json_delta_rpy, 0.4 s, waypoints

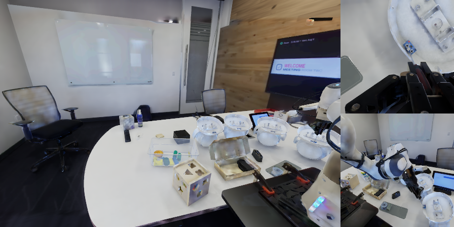R 323 -532 258, 14 -38 -91, -40 -87 30, 14. Camera -150 634 655, 89 -29 -35, -29 -96 3

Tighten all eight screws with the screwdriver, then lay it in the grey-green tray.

{"arm": {"position": {"x": 8.4, "y": 1.2, "z": -1.0}, "rotation": {"roll": -0.4, "pitch": 1.5, "yaw": 0.1}, "grip": 0.00}}
